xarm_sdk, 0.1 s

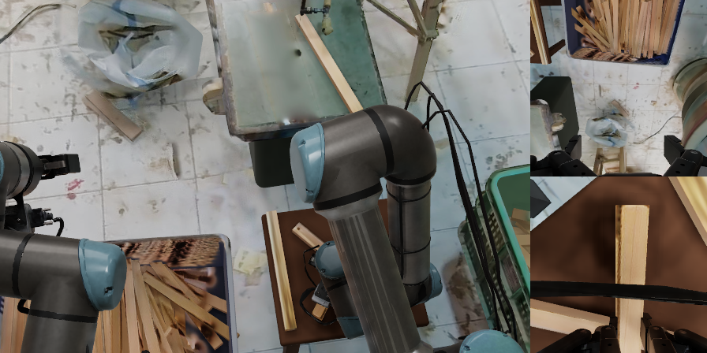R 332 -158 -233, 21 -16 -97, 60 80 0, 26. L 366 367 411, 47 0 -88, 0 100 0, 87. Camera -167 101 1347, 44 -7 -89, -16 -99 0
right.set_servo_cartesian([332.4, -157.9, -233.3, -179.7, 15.1, 143.3])
right.set_gripper_position(250)
left.set_servo_cartesian([366.4, 367.0, 411.5, -179.9, 27.8, 179.8])
left.set_gripper_position(845)

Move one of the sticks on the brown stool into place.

right.set_servo_cartesian([331.4, -157.7, -212.8, -179.7, 15.1, 143.4])
right.set_gripper_position(145)
